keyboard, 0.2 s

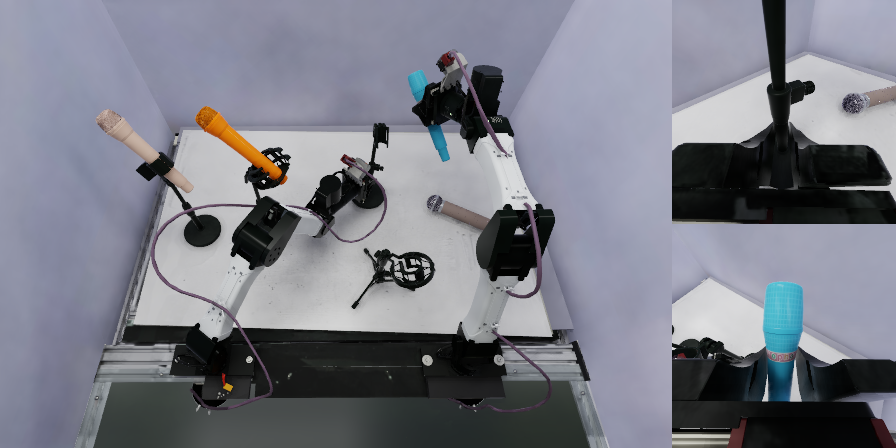R 225 652 731, -52 29 80, 84 1 54, 37. L 111 885 675, 72 -1 70, 70 -1 -72, 16. Camera 966, 0 87 50, 100 0 0

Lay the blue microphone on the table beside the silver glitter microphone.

R> d16 f18 s2 k2 q2 l3 x37 L> f1 z39
